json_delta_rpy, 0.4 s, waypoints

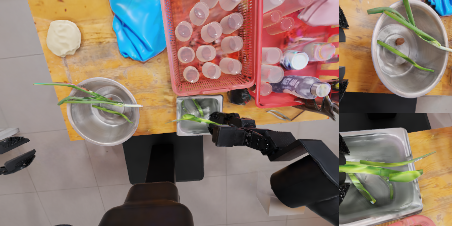R 207 -238 147, -11 41 -91, 96 -21 -21, 9. L 206 393 223, 11 -60 -79, -98 -17 -1, 32. Camera 451 -108 738, -31 4 -95, -9 -100 -1

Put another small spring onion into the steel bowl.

{"right": {"position": {"x": 6.4, "y": 131.3, "z": 18.3}, "rotation": {"roll": -3.9, "pitch": -0.8, "yaw": 0.5}, "grip": 0.03}, "left": {"position": {"x": -0.2, "y": -0.1, "z": -0.2}, "rotation": {"roll": 0.0, "pitch": 0.1, "yaw": 0.0}, "grip": 0.41}}
